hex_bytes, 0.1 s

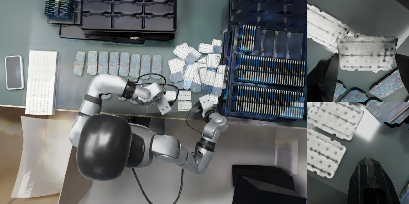R 230 797 33, -25 82 51, 90 1 43, 0. L 17 758 58, 4 100 -8, -85 -1 -52, 68. Camera 810, 0 100 5, 100 0 0

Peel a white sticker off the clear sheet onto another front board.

8008008007FF7FE808FFF73F8477E8823804687468
